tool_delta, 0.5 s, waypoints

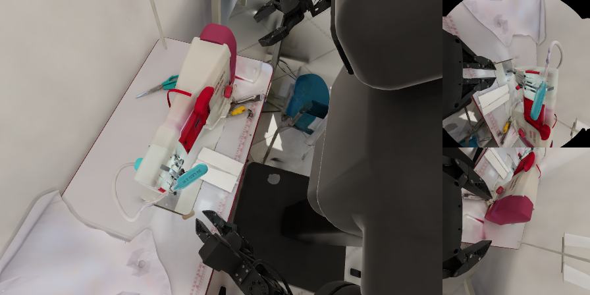R 103 500 621, -80 59 -7, -6 3 100, 108. L -46 593 46, -53 62 58, 64 -15 75, 23. Camera 703, 0 92 39, 100 0 0

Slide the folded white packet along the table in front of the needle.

L490621581488498497499
